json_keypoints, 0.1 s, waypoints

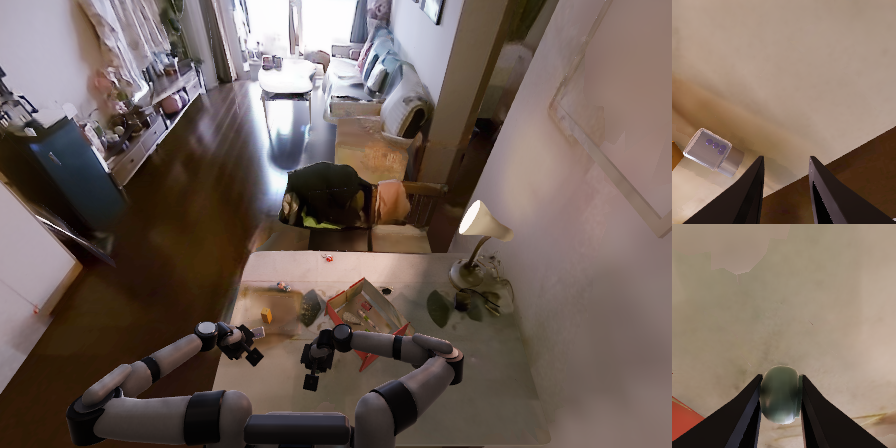R 269 -8 113, -11 2 -99, 18 98 0, 24. L 312 253 134, 0 -4 -100, -80 60 -2, 28. Camera -117 -56 1207, 71 -1 -71, 1 -100 2
{"right": {"points": [281.4, -10.8, 232.0, 264.8, -29.9, 112.7, 272.6, 13.4, 112.7]}, "left": {"points": [312.7, 258.4, 254.3, 293.2, 268.0, 133.8, 331.8, 238.7, 134.9]}}

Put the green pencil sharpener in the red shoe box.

{"right": {"points": [349.2, -86.1, 265.8, 325.3, -88.8, 147.8, 332.5, -70.1, 147.6]}, "left": {"points": [313.6, 259.7, 255.0, 293.7, 269.2, 134.5, 332.9, 239.3, 135.8]}}
